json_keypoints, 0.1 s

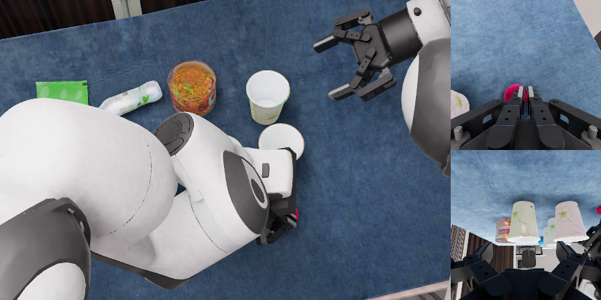R 558 -282 110, 1 87 -50, -100 1 0, 84. L 351 -170 26, -13 -48 -87, -97 26 0, 5. Camera 22 -1 1038, 42 -9 -90, -21 -98 0
{"right": {"points": [557.5, -386.0, 170.0, 610.4, -282.5, 109.9, 506.0, -281.8, 109.9]}, "left": {"points": [366.9, -111.7, 130.3, 339.4, -166.6, 26.5, 363.3, -173.0, 26.5]}}

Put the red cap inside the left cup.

{"right": {"points": [557.6, -386.0, 169.9, 610.7, -282.6, 109.8, 505.8, -281.9, 109.8]}, "left": {"points": [368.6, -110.9, 155.4, 342.6, -165.7, 51.4, 362.0, -170.9, 51.2]}}
